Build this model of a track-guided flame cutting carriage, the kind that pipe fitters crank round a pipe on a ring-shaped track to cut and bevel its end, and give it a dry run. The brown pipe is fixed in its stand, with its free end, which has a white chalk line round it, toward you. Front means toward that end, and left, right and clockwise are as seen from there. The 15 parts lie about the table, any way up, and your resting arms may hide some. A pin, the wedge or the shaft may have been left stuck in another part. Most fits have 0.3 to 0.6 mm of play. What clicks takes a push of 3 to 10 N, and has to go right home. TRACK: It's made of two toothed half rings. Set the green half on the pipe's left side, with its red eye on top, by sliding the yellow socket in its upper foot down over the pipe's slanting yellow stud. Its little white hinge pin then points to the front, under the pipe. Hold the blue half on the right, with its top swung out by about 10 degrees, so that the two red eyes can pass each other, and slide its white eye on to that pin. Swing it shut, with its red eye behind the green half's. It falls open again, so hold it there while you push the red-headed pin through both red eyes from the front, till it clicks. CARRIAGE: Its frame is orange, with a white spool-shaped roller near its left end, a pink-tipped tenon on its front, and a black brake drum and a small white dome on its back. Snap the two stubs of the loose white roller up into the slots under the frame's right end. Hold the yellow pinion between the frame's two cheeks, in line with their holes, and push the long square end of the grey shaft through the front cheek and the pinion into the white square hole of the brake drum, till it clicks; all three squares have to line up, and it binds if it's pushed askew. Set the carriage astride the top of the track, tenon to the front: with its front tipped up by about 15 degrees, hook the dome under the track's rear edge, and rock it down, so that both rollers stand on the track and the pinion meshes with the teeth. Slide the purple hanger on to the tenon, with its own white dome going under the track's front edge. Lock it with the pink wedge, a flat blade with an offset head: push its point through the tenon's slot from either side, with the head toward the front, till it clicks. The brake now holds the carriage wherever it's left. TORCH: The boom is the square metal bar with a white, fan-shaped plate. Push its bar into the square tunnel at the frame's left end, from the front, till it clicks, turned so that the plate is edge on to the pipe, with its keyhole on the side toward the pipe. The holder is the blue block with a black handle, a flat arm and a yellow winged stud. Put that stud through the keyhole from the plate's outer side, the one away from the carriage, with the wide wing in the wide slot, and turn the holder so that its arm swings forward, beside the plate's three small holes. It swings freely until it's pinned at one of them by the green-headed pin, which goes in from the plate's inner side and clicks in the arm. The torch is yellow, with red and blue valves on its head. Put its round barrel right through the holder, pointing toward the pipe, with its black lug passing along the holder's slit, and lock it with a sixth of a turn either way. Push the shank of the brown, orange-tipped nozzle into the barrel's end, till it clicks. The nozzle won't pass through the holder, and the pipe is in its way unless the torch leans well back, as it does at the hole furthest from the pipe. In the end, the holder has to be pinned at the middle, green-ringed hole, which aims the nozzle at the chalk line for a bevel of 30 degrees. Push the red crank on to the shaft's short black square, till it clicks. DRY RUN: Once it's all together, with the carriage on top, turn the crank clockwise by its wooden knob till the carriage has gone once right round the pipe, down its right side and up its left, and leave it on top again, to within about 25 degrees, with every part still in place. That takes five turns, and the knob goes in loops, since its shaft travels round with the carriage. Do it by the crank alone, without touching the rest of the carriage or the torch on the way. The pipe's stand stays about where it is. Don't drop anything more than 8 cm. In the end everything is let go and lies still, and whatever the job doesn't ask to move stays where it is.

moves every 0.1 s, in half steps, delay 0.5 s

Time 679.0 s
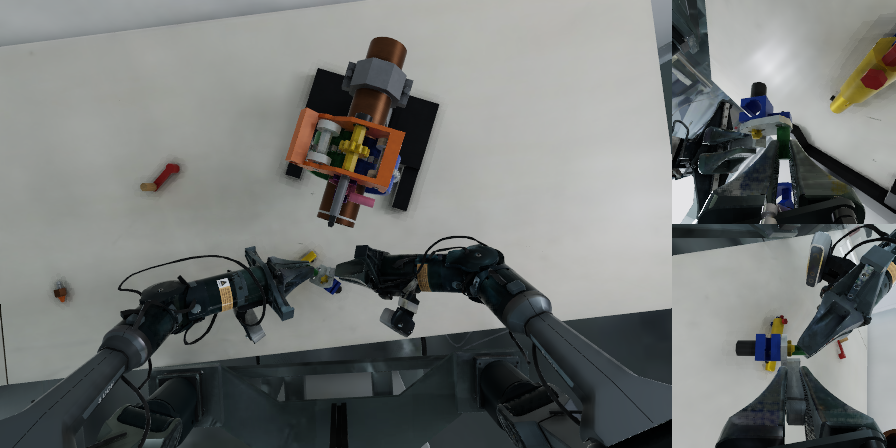C588 R498650232413549494454424546012 L488655234584552515450565557011

R501504501
R501504501
R501504501
R503504500
R503504500
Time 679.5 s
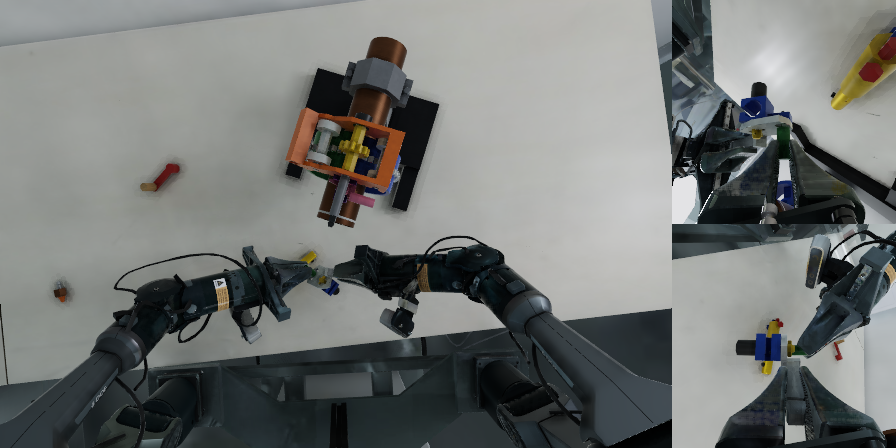C588 R498649232412547494456423547012 L487653234584552513450565557011

R503504500
hold
hold
hold
L500498500500502500517
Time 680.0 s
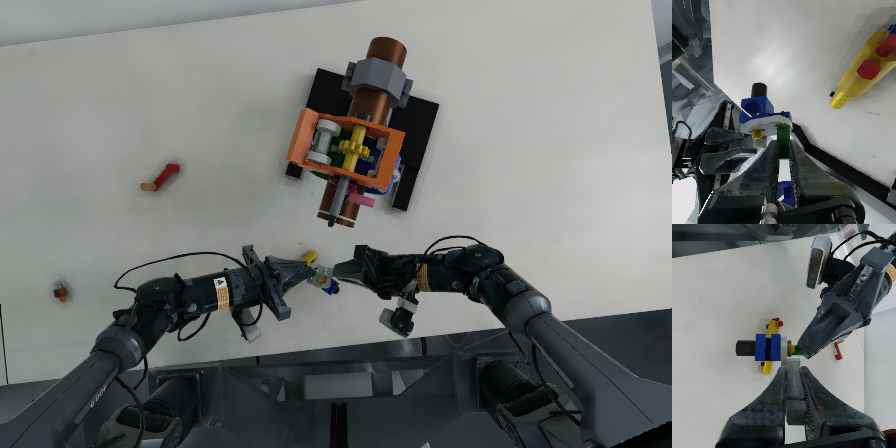C588 R498649232412547494456423546012 L487653234584553513450565558011

L500498500500502500517
R504506501 L499498501499500499510
R508518503499502496490 L496498504
R510518504499504496490 L496498504
R508516503 L496500504
R507516501
R508516500 L489494500
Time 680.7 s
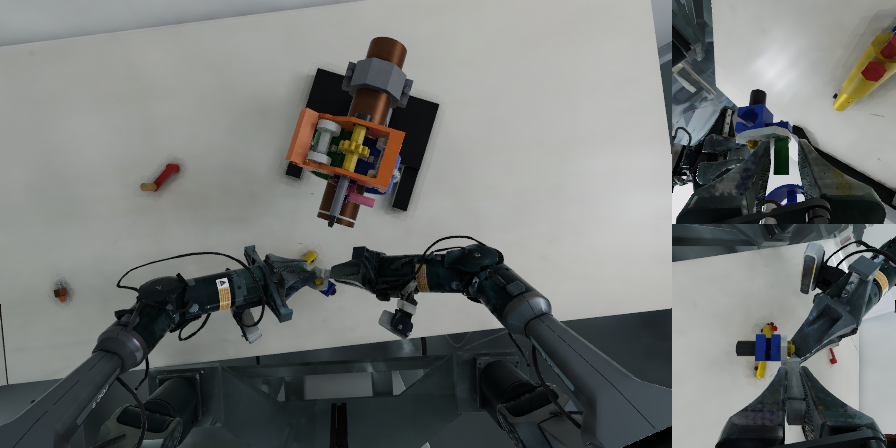C588 R496647232411545493457422545012 L488653233584553511451565559027

R507514499 L480488497
R506508500 L472484494
R503504500 L470482493
L469482489
L469484486
